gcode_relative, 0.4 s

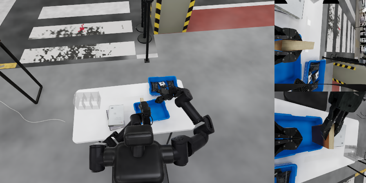R 500 -198 241, 8 55 -83, 99 4 12, 0. L 484 -69 236, 80 10 -59, 13 -99 1, 27. Camera -168 0 1443, 55 -2 -84, -6 -100 -2

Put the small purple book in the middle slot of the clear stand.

T2 G91 G1 X-0.6 Y0.1 Z5.6 A0.1 B0.1 C-0.1 S0.0
